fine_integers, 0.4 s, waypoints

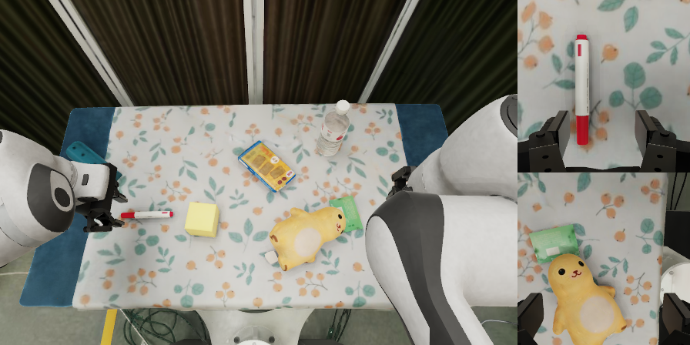R 325 -261 312, -1 0 -100, -100 0 1, 85. L 402 307 137, 0 -20 -98, -100 -2 1, 48. Camera 191 -33 868, 39 2 -92, 0 -100 -2
32499,-26126,31239,22114,-22124,-114,8491,40239,30669,13746,21379,-20903,2060,4751

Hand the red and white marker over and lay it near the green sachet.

32499,-26126,31239,22113,-22124,-114,8491,42753,31860,6501,21149,-20566,2720,4800
